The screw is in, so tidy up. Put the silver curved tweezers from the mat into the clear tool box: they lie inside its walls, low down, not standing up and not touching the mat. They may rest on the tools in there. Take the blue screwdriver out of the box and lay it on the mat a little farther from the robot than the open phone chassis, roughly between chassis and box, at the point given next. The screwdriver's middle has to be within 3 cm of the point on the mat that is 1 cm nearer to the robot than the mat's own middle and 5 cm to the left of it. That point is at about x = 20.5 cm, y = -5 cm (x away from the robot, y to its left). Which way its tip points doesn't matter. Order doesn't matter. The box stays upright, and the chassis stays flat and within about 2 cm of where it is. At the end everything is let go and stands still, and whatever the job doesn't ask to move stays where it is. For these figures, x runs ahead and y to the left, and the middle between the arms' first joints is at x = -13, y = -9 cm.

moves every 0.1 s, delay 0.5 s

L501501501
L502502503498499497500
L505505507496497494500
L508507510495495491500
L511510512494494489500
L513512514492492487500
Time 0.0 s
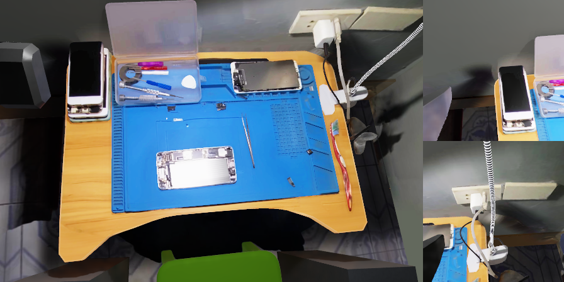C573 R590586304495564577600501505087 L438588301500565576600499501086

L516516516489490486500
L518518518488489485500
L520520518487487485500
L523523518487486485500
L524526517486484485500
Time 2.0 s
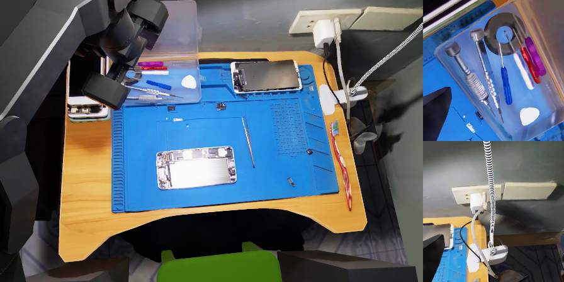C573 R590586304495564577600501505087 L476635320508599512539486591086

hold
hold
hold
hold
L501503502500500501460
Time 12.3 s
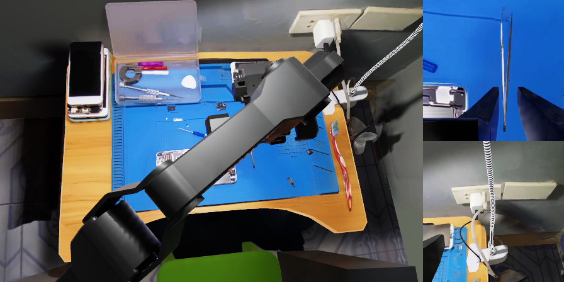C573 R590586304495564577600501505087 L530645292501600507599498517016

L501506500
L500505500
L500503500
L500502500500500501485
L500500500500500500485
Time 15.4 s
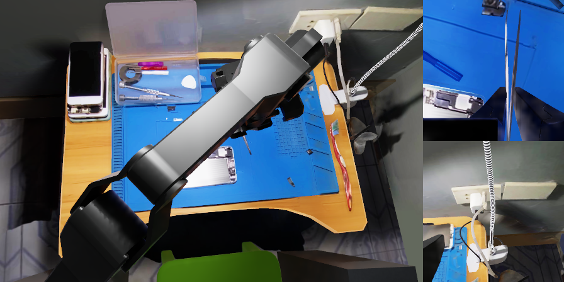C573 R590586304495564577600501505087 L522643298501600505592497539004

L458499526502466498496
L462500521502470498496
L467500516502475499496
L476499511502480499496
L486499507501488499496
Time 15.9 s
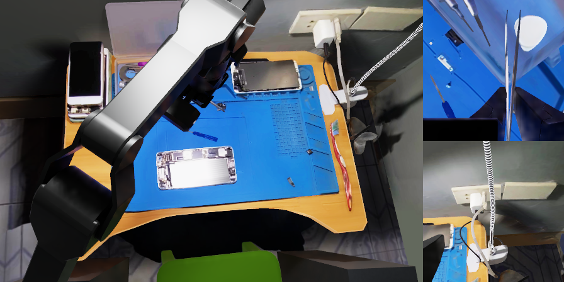C573 R590586304495564577600501505087 L502642314498600508551494586004

L494499503501495500496
hold
hold
hold
hold
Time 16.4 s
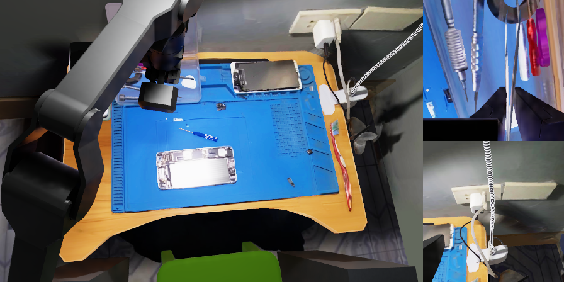C573 R590586304495564577600501505087 L486642322494599510509490599004

hold
L501504500499500500496
L501507498497500500496
L501510498497500500496
L501509498497500500496
L501510499497500501496
L500510500497500501496
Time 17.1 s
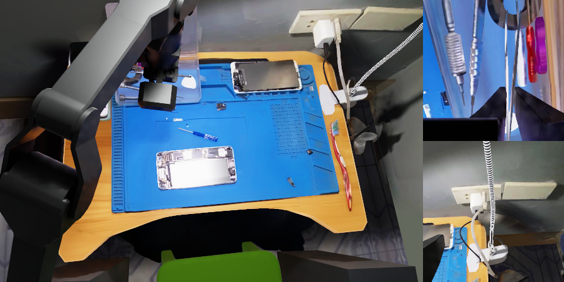C573 R590586304495564577600501505087 L486642323494599511507490599004

L501510500
L500510501
L500509500
L500508500
L500504500500500500514
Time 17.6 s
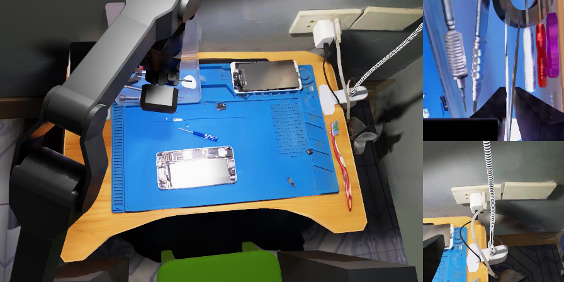C573 R590586304495564577600501505087 L486646322493600506507495600004

L500501500500500500509
L501500500500500500508
L500500500500500500494
L500497500
L500496500
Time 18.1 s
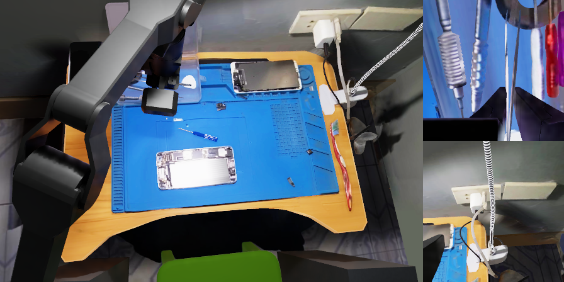C573 R590586304495564577600501505087 L486650322493600505507495600004

L500491500
L500487501502500499500
L500486500503500498540
L500486500503500498540
L500486500503500498534
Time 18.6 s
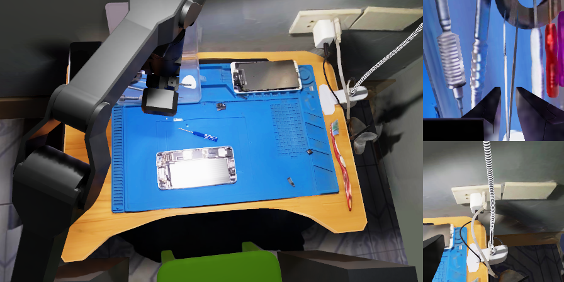C573 R590586304495564577600501505087 L486650322493600505507495600011

L500485500503500499513
L500486499502501499500
L500485500502500499500
L500490500
L501497500
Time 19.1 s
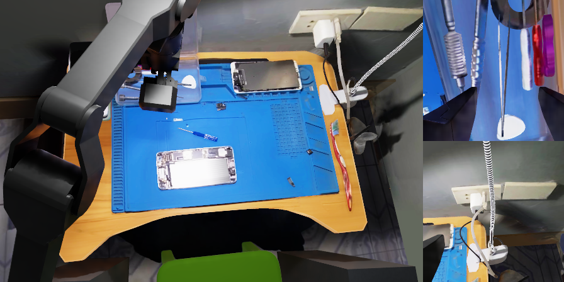C573 R590586304495564577600501505087 L486644322495599509506492599052

hold
hold
hold
hold
hold
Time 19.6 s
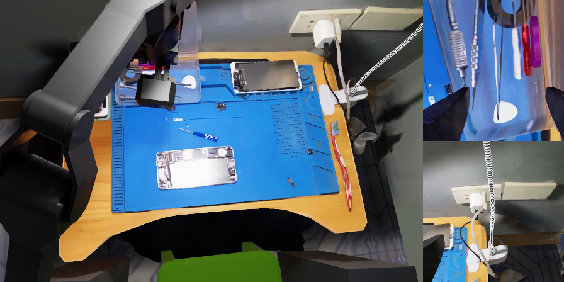C573 R590586304495564577600501505087 L486638322496599512507489599058

hold
hold
hold
hold
hold
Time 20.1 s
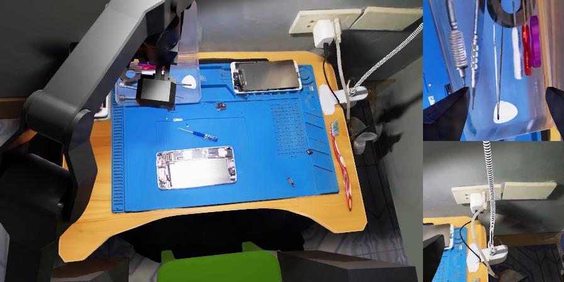C573 R590586304495564577600501505087 L486638322496599512507489599058

hold
hold
hold
hold
hold
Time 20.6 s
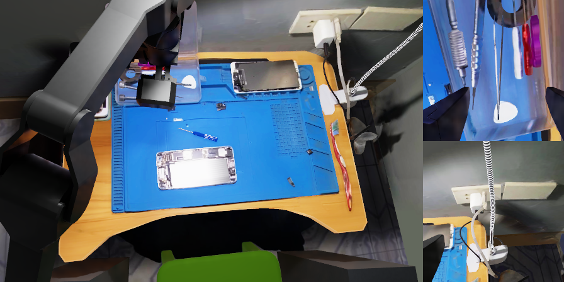C573 R590586304495564577600501505087 L486638322496599512507489599058

done
